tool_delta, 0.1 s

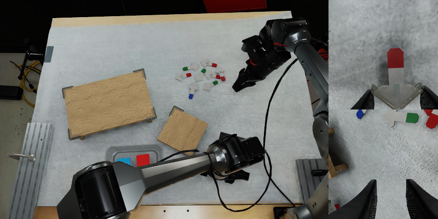R 209 749 361, -46 86 -19, 67 49 56, 29. L 129 811 117, 1 100 0, 96 -1 -29, 44. Camera 837, -2 93 36, 100 2 0

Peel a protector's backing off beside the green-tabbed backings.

R518487500504507485501 L512488458497505509457
